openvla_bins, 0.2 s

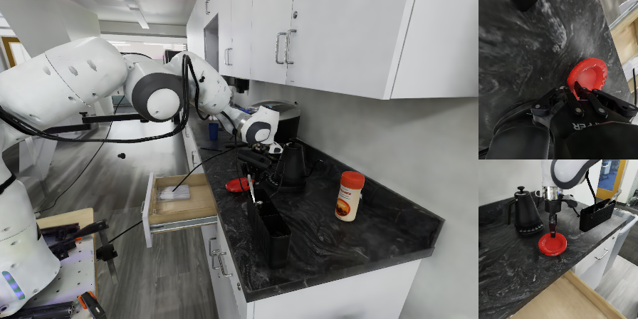R 55 109 1014, -17 87 46, -87 -35 34, 22. Camera 710, 2 -93 -37

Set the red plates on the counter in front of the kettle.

128 128 128 129 127 127 130
